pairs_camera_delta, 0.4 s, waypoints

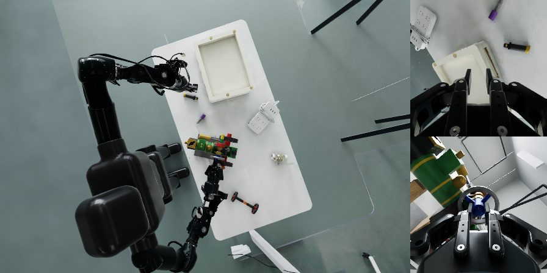R 61 124 1212, 21 -98 4, 54 9 -84, 24. L -59 -225 1159, 43 4 90, -89 -16 43, 26. Camera 1414, 0 -4 -100

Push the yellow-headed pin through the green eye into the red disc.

R: position x=-1 y=-1 z=-1 rotation rx=-3.5 ry=+17.4 rz=-1.0 grip=-4 | L: position x=+0 y=+0 z=+0 rotation rx=+0.0 ry=-0.1 rz=-0.1 grip=+1
